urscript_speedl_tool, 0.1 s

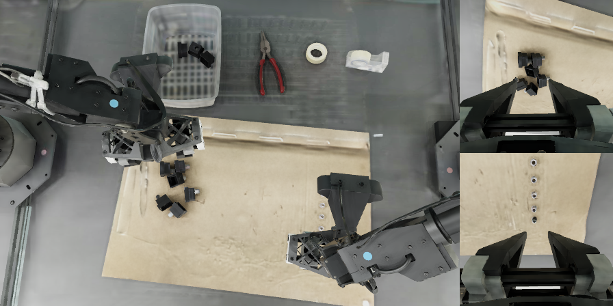R 138 724 -3, 1 100 4, 99 0 -12, 27. L -141 675 165, 3 100 -2, 99 -2 14, 45. Camera 788, -4 97 24, 100 4 0

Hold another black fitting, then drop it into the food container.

speedl(in_tool([-0.001, -0.004, 0.008, 0.00, 0.00, 0.00]), a=5) # right
rq_move(143) # right
speedl(in_tool([-0.138, -0.088, 0.094, 0.02, 0.04, -1.18]), a=5) # left
rq_move(74) # left
